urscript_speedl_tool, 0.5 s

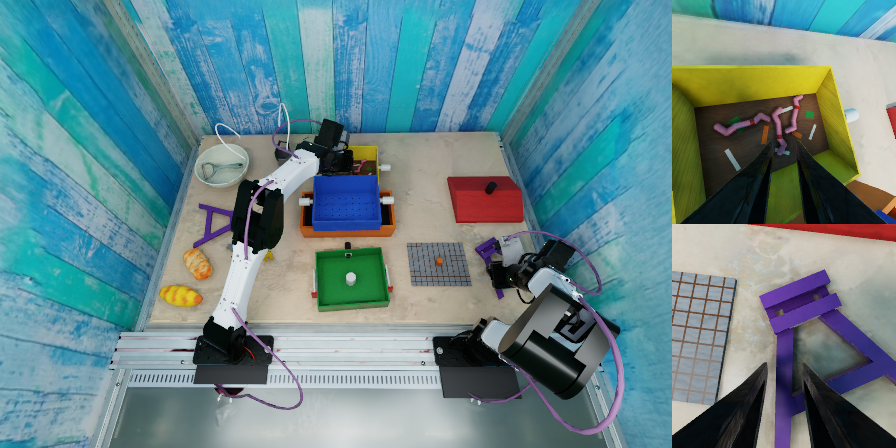R 429 829 320, -5 86 51, 99 -1 11, 32. L 19 783 668, 41 77 49, 91 -34 -23, 24. Camera 852, -2 87 49, 100 2 0

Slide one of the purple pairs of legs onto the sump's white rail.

speedl(in_tool([0.000, 0.000, 0.003, 0.00, 0.00, 0.00]), a=5) # right
rq_move(166) # right
speedl(in_tool([0.003, 0.005, -0.011, 0.00, -0.01, 0.01]), a=5) # left
rq_move(187) # left
